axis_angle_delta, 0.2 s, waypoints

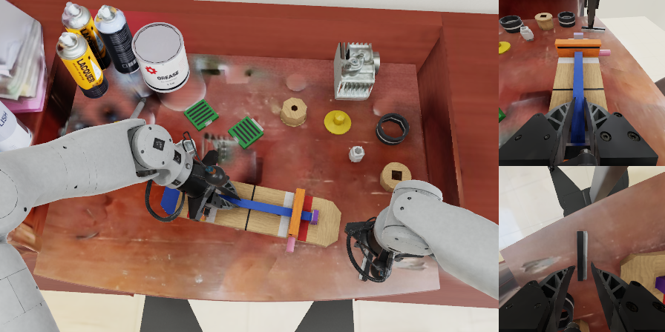R 308 -253 31, 0 0 -100, 29 96 0, 34. L 397 32 44, -10 -65 -75, -99 15 0, 18. Camera 103 -12 972, 38 2 -93, 6 -100 0

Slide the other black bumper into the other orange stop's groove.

right position: 0.0 0.0 -0.9; rotation: -0.52 0.82 -0.22 0.1; gripper: 3.4
left position: 0.0 0.0 0.0; rotation: 0.18 -0.63 0.75 0.4; gripper: 0.0
